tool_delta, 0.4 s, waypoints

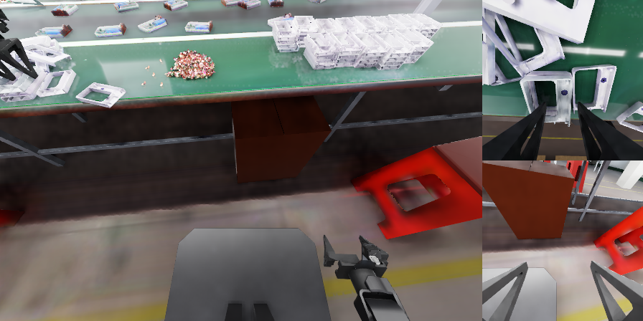R 309 520 24, 10 51 86, 99 -15 -2, 99. L -557 225 382, 0 100 -1, 98 0 18, 49. Base. Camera 265, 0 87 50, 100 0 0

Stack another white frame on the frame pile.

R500500500500500500500 L505529488500500491501 B500500500
